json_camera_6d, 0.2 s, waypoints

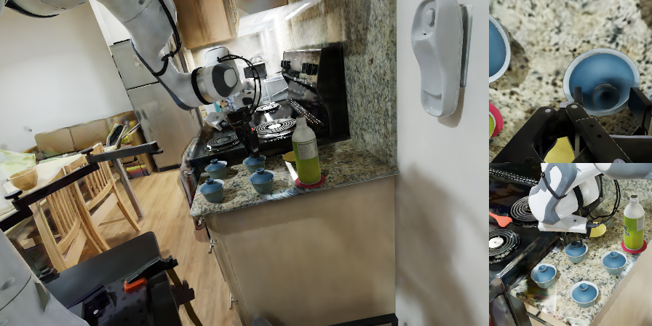R 29 -34 889, 32 85 41, -39 -28 88, 50. Camera 393, -23 -89 -38
{"arm": {"position": [0.029, -0.034, 0.889], "rotation": [-0.864, 0.443, -0.241, -0.388, -0.280, 0.878], "gripper": 0.050}}

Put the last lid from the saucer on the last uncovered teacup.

{"arm": {"position": [0.018, -0.070, 0.872], "rotation": [-0.864, 0.441, -0.243, -0.389, -0.279, 0.878], "gripper": 0.050}}
